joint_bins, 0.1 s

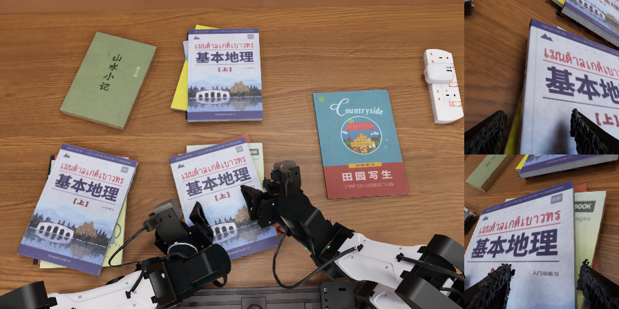R joints 48 82 11 37 7 36, 237 -24 64, 66 54 -52, 34 -83 -44, 53. L joints -69 66 7 0 -52 -79, 191 129 47, 84 -1 -54, 24 -89 39, 52. Camera 32 35 897, 32 -1 -95, -3 -100 0

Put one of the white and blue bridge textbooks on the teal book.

128 128 128 129 128 128 148 128 128 129 127 128 127 147
